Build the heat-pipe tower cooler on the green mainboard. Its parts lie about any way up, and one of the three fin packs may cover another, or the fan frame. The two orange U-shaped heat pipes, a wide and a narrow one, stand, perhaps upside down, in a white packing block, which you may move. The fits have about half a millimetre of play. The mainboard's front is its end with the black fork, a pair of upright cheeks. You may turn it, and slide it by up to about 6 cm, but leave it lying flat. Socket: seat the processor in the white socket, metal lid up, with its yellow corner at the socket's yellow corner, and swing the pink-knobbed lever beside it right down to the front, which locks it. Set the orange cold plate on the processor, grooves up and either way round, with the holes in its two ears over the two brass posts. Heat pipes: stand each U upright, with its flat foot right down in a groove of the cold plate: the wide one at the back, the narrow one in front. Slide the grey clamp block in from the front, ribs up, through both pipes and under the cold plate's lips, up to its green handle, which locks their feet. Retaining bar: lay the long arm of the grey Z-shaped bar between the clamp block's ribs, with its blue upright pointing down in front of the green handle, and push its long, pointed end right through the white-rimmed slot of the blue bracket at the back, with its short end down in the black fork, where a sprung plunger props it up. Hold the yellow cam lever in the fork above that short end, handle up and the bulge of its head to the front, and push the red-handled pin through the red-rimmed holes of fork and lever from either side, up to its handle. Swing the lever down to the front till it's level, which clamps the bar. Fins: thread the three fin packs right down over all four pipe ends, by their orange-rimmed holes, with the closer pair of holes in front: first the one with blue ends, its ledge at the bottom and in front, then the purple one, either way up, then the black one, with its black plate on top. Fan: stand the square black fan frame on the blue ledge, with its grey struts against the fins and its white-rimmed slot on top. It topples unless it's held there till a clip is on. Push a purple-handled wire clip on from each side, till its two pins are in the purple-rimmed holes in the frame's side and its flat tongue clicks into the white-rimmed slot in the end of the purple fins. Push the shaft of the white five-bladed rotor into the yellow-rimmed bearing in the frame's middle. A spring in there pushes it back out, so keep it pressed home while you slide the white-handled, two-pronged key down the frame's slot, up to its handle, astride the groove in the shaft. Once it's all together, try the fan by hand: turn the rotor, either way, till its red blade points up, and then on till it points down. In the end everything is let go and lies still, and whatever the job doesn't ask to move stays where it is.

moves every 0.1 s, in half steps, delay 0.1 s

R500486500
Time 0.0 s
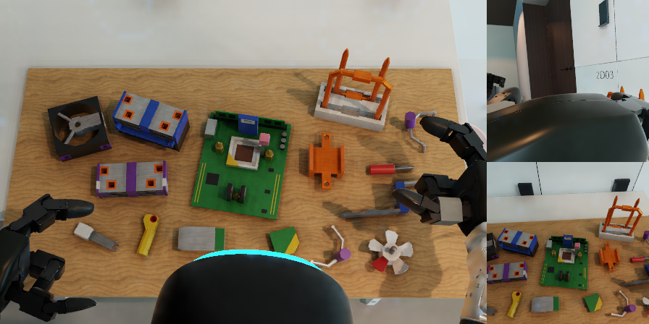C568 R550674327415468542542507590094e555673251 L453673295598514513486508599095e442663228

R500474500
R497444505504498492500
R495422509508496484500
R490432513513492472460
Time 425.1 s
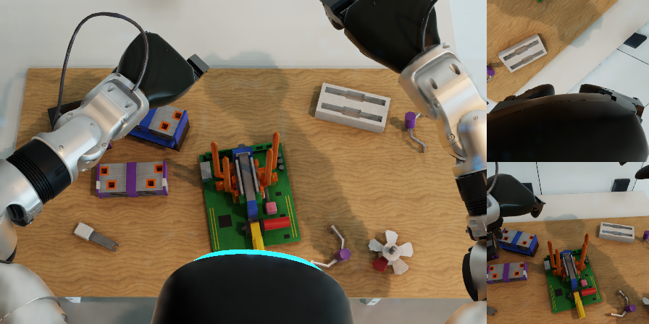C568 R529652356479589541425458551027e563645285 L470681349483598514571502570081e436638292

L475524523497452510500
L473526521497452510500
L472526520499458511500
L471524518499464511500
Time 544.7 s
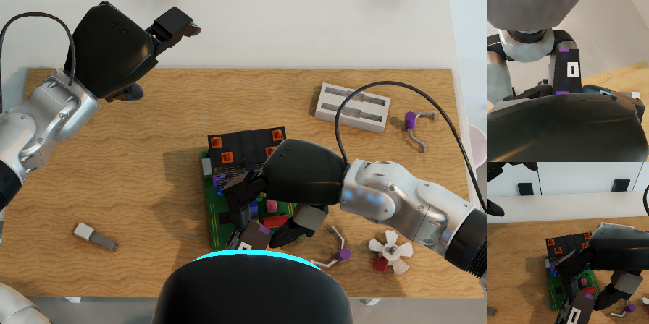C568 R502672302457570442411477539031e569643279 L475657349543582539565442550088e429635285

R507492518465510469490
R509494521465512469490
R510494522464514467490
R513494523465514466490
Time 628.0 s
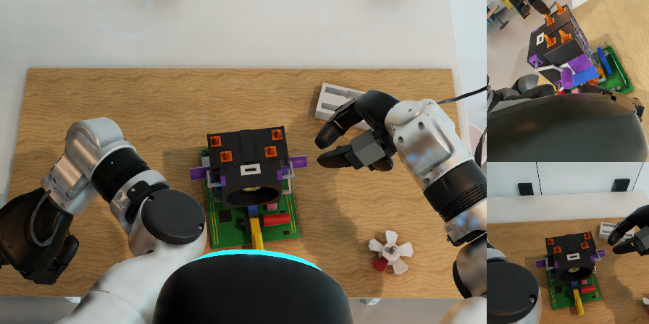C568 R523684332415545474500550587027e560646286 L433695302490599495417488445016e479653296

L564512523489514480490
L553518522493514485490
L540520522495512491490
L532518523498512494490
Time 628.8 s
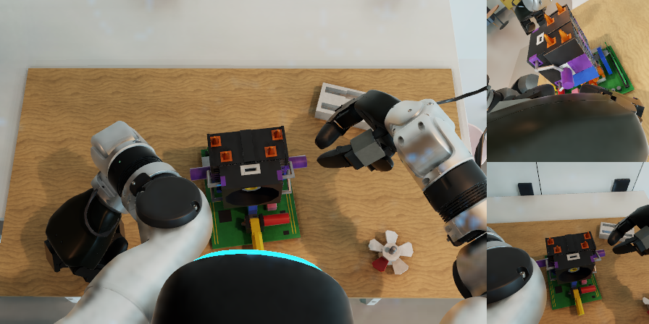C568 R523684332415545474500550587027e560646286 L449704303509598484413499450016e480649297

L497498518504508505490
L492498522505508506490
L492500522505508506490
L495502522507506505490
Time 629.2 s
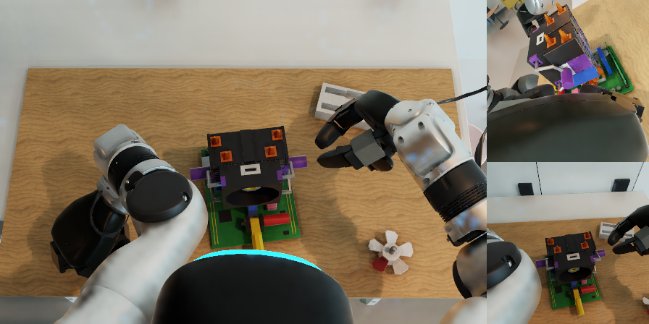C568 R523684332415545474500550587027e560646286 L449707302509598482413499451016e479648298

L495502522507506505490
L492496522508506507490
L493492523508508507490e498486507
L492488522505508506490e501486507
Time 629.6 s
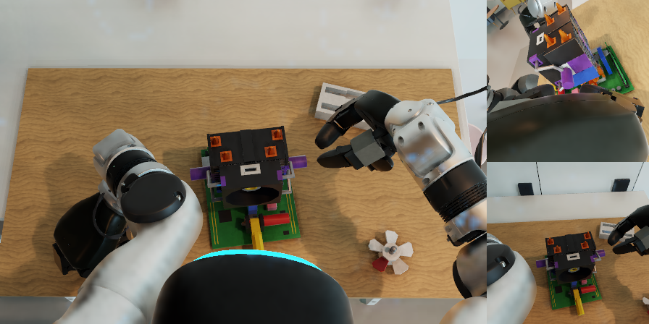C568 R523684332415545474500550587027e560646286 L449708302509598483413499450016e478649298

L493488521505508506490
L493488521505508506490
L492488519505508506490
L492488519505506503490
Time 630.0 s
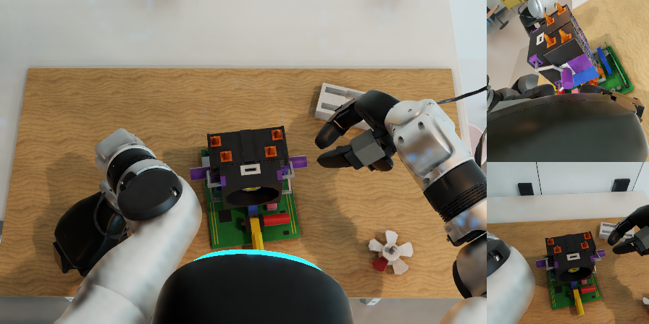C568 R523684332415545474500550587027e560646286 L449708303507598483413498451016e478648298

L496492514504504502490
L498494507
L498498504
hold
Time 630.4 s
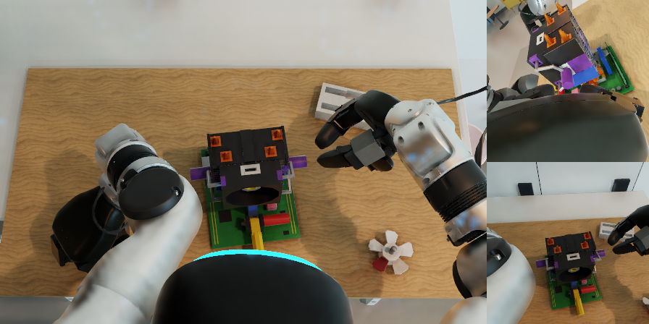C568 R523684332415545474500550587027e560646286 L448707305506599485412498453016e478648299

hold
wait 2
L500502500
L500506503501500502490
L500508503
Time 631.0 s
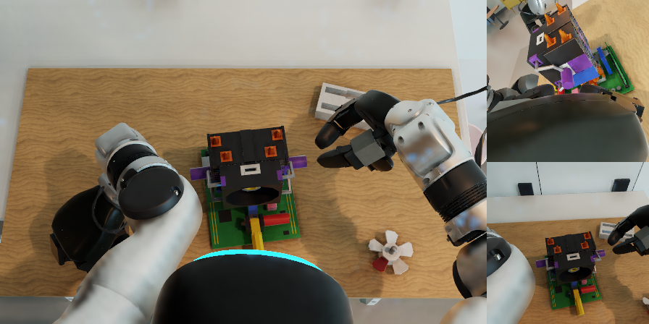C568 R523684332415545474500550587027e560646286 L448707305506599485412498453016e478648299

L501510502
L500510500498500501490
L500510500
L502508499
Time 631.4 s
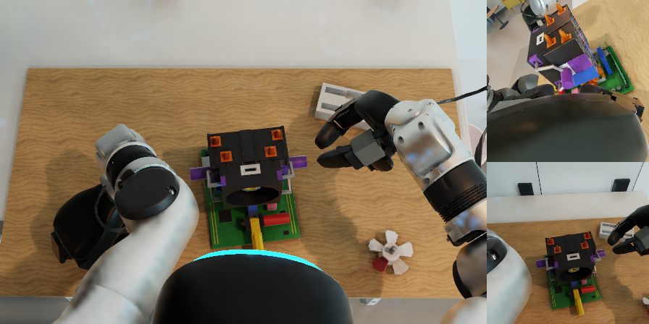C568 R523684332415545474500550587027e560646286 L448708306504599485412497453016e477648299

L502504499
L500502497
L502504496
L502504496
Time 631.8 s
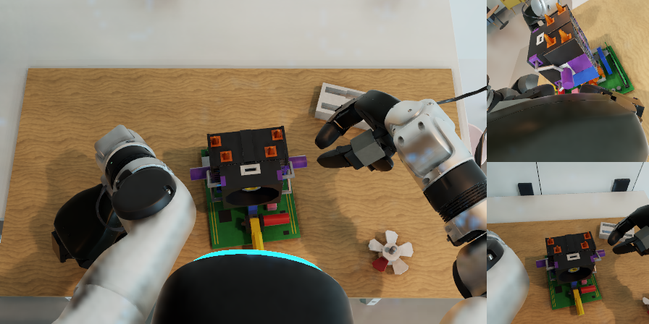C568 R523684332415545474500550587027e560646286 L448708306504599485412497454016e476648299

hold
hold
hold
L500500500500502500525
L500500500500502500525
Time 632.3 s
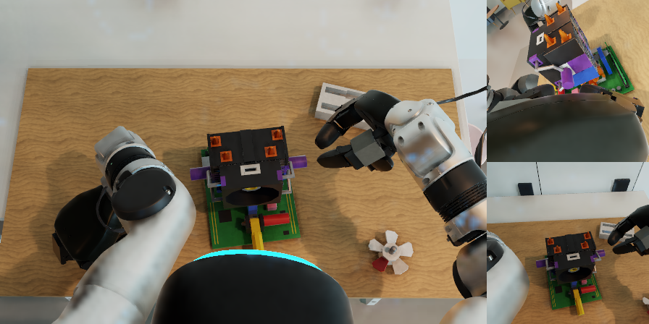C568 R523684332415545474500550587027e560646286 L448709306505599485412497453016e476648299

L500500500500500500516
L498498501500500500512
L498490501500500500509
L498484501500500500507
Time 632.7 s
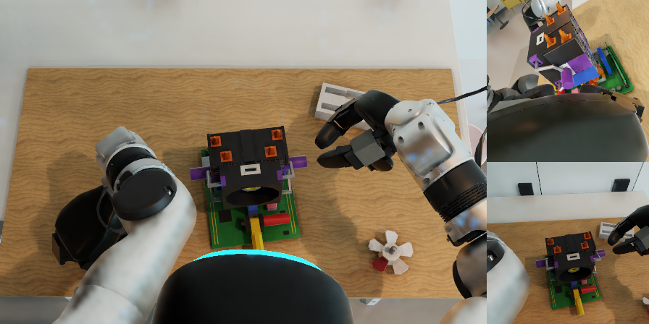C568 R523684332415545474500550587027e560646286 L449709306505599485411498454028e477648299

L497470505501500502506
L497464505501500502505
L494458505501500502505
L493458503
